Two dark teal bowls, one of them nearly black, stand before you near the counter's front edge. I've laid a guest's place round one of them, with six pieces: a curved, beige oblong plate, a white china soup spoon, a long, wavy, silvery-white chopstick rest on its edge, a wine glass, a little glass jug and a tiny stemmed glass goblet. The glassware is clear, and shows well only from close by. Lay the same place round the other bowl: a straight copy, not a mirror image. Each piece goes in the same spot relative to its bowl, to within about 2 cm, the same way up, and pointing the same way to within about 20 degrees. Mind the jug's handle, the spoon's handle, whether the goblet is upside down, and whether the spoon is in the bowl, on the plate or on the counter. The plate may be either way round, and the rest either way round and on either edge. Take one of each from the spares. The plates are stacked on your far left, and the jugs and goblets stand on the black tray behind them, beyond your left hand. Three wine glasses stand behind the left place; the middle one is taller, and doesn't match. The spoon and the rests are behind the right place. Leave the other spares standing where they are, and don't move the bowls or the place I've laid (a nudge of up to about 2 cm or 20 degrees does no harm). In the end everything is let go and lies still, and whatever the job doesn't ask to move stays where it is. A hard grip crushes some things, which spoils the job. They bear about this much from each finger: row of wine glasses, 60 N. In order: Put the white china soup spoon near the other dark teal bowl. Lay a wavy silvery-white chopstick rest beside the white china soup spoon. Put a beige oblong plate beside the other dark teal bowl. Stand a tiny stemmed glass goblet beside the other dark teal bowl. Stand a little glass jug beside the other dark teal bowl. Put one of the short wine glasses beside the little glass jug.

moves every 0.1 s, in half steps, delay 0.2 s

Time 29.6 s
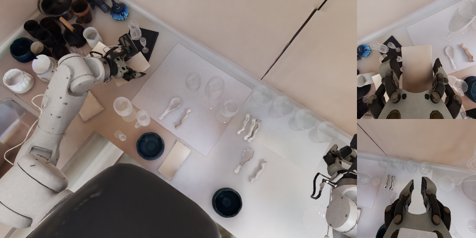C575 R625672276536556574590499457019e589623152 L468697355561565546550514415082e389686266

L556502447500512500490
L554504446498512501490
L554502446497512500490
L554500446499512498490
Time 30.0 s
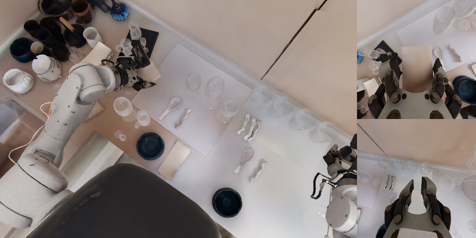C575 R625672276536556574590499457019e589623152 L479697345563565542544514411082e391687264

L552502445500512500490
L552502442500512500490
L551502444500512500490e502500503
L551502444500512500490e503500508
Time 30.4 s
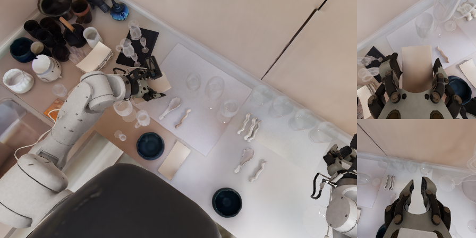C575 R625672276536556574590499457019e589623152 L489697335567565537537514408082e393689264

L551500444500512500490
L551500441500512500490
L548500440500512500490
L548500440500512500490
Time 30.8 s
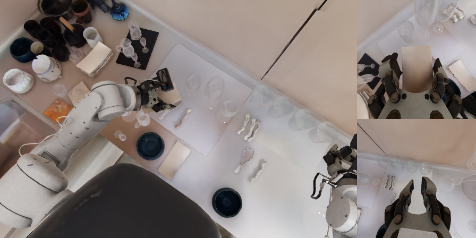C575 R625672276536556574590499457019e589623152 L498697324569565532530514406082e395689264

L548500440500510500490
L550500439499510498490e515502511
L549500438499512498490e513500515
L547500442501514502490
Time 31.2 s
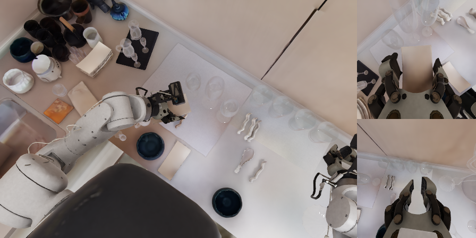C575 R625672276536556574590499457019e589623152 L508697313571565527524514404082e399691264

L547502439500512500490
L547504439499512498490
L546510437500514500490
L545514440500512500490
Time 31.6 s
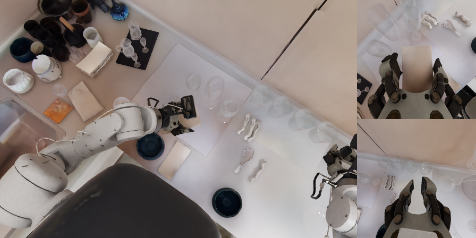C575 R625672276536556574590499457019e589623152 L517698301573565521516514402082e403692266

L544520438498512501490
L541522438498514501490e518504504
L538526440500512500490e514502502
L535532443500512500490
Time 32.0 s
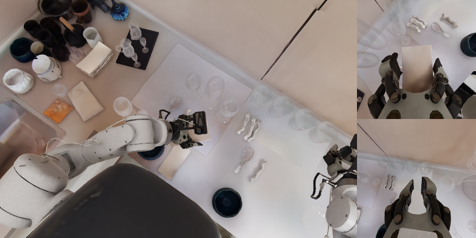C575 R625672276536556574590499457019e589623152 L525701289575565515507514401082e408694264

L534540441498512501490
L532542442498512501490
L528546443498512501490
L524550445498512501490
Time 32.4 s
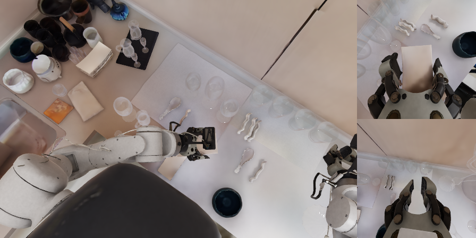C575 R625672276536556574590499457019e589623152 L532707279576564510500515401082e410694264

L523554446498512501490
L522554445498510501490
L522554445500512503490
L521554448498512501490
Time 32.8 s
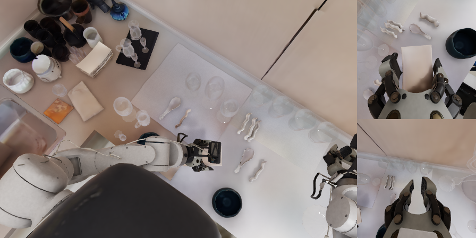C575 R625672276536556574590499457019e589623152 L537718268576564503492514401082e412695261

L517556458498510501490
L511554467500506503490
L508540477
L504532485
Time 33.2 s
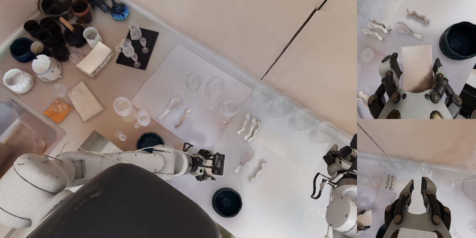C575 R625672276536556574590499457019e589623152 L540727262576565499487514402082e413696259

L501532492
L498532494
L499526496
L499522496
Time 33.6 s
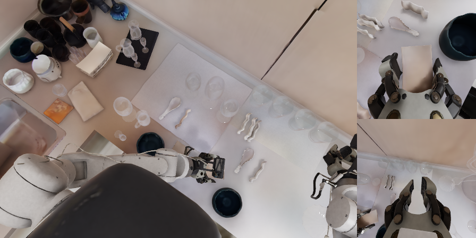C575 R625672276536556574590499457019e589623152 L541733260576565499486514402082e414696259

L499514496
L498512494
L499514496
L498520494
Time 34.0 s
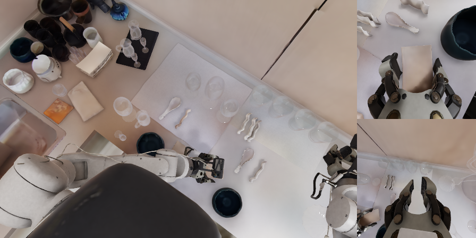C575 R625672276536556574590499457019e589623152 L541735261576565499486514402082e414696258

L499520496
L498514494
L499506496
L499502496
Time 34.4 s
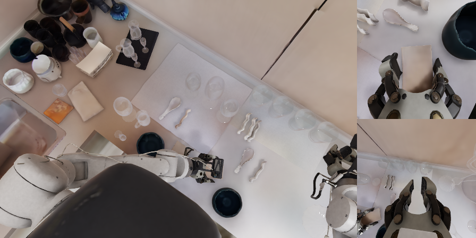C575 R625672276536556574590499457019e589623152 L541738261576565499486514402082e413696258

L499502496
L499502496
L499502496
L499502496
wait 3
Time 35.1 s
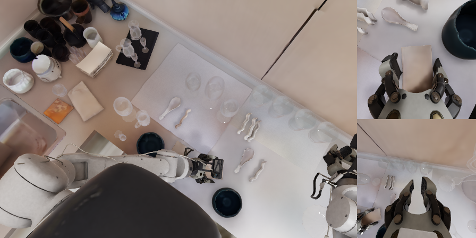C575 R625672276536556574590499457019e589623152 L541738260576565498486514402082e413696258

hold
L500500500500500500517
L500500500500500500517
L500500500500500500514
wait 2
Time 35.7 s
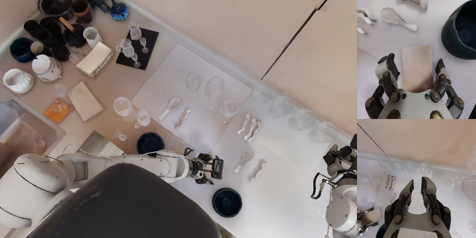C575 R625672276536556574590499457019e589623152 L541738260576565498486514402097e413696258

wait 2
R492508506492504506500 L494484499
R483514510485508511500 L490466500
R468520523478510514500 L484442502
R461526528473512517500 L481432504
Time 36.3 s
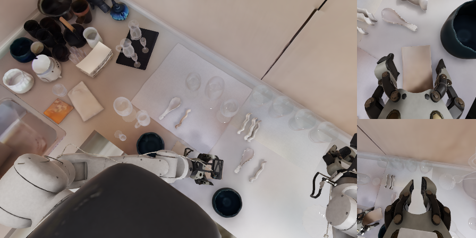C575 R623675277537564568588501452019e590621157 L540734260576566498486514402097e412696258

R473516524484506509500 L490454503
R470516520486504508500 L490454507
R459528512479510512500 L485442511
R460522517484506509500 L491442511
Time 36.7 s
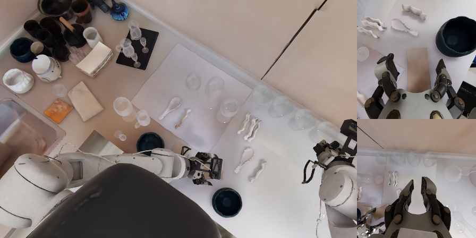C575 R618679280535574557584502446019e591617166 L537725260575566498486514402097e411696259

R462520513481508508500 L484464529500486497500
R462526505471516511500 L471480546499474498500
R453524510468516511500 L462488553497470500500
R449526512471516511500e487486584 L459494557498468501500
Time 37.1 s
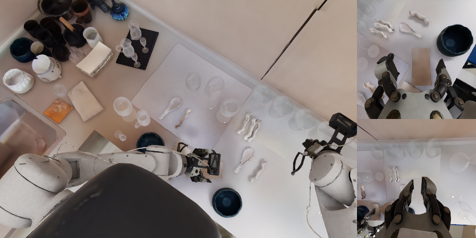C575 R611684281533585541579499438019e591614177 L534717265576565505495513401097e409695258

R447530509471516511500 L459498559500472500500
R443532507469516512500 L459498559500476500500
R439532505468516511500 L459498559500472500500
R440534502468516511500 L461496558497468500500
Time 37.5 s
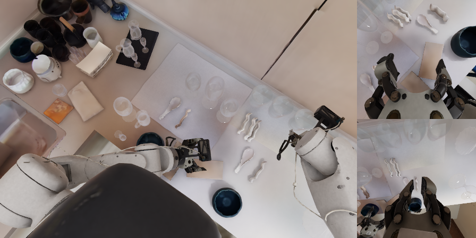C575 R601690281529594518570492429019e588611193 L526716277574565520515513402097e403694255

R437536499468516511500 L461498555497466500500
R439534497468518511500 L459496559499462498500
R439532497477518506511 L459496557499464498500e497502462
R444528498484520499511 L459496557497466500500e503502466
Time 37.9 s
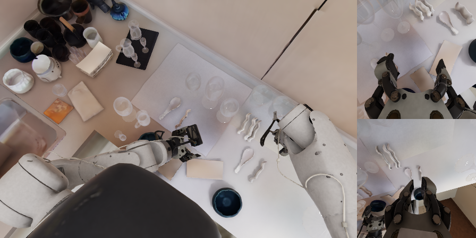C575 R586698280518598490560481422021e578607211 L517715291566565539542512410097e400694250

R448524493489520495521 L461496558496466498500
R449524490493520493515 L462496560499466498500
R448526486494520492522e424466545 L459496559499466498500
R444526484495520494515 L459498559499468498500
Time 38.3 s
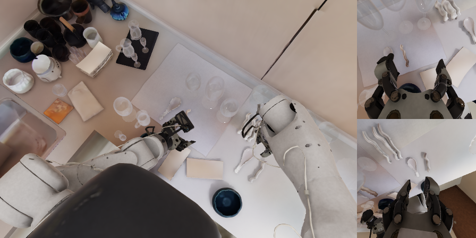C575 R576703279515597482548477415042e566601222 L510715301557565551560510421097e401694245

R444526484494520495523 L459498559499468498500
R443528482492520496516e434490535 L459498559497466500500
R444528481494520495525 L460498561497466500500
R443526479496522495517 L461496563500468497500
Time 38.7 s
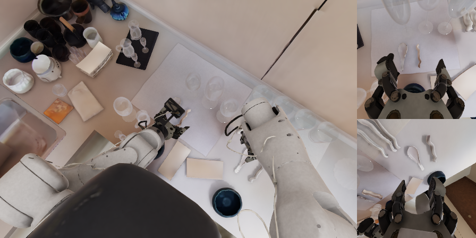C575 R564709275513596476532473409069e554597229 L501714313544565562577508437097e403695243

R442526478499522498519e441490521 L460496561500468497489
R442526478503520498511e440486516 L460496561499468498489
R447524474510518497506 L461496563499468498485
R443524472517518503500 L461494563500466497490
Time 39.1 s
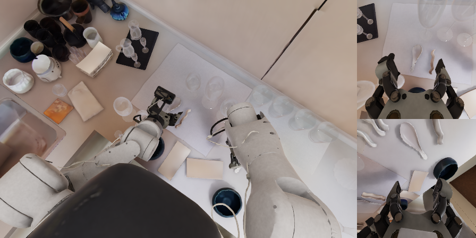C575 R551715272510596475515473405093e544595233 L493714325529565570590507456089e409696243

R445520468520520503500 L460496561500466497487e548506498
R445520466521522505500e526476474 L460496561500468497491e554506496
R443520462521522505500e549484472 L459498559499466498486
R436520463524524510500 L460496561499464498490
